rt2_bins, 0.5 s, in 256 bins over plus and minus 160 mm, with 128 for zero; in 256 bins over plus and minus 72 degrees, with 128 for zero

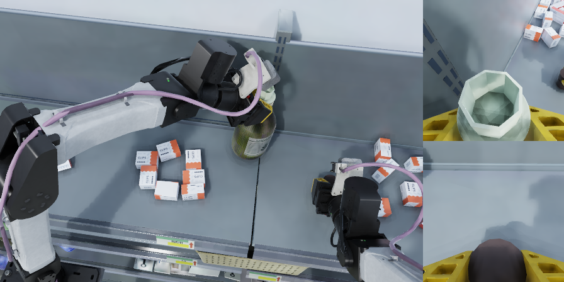R 292 -274 42, 82 6 -57, 7 -100 -1, 36. L 387 -89 199, 41 -74 -53, -88 -47 -2, 40. Camera -75 -48 801, 50 7 -86, 14 -99 0

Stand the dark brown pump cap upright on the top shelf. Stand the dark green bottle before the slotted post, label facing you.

0 128 128 122 128 128 128 255 128 129 118 130 131 122 255
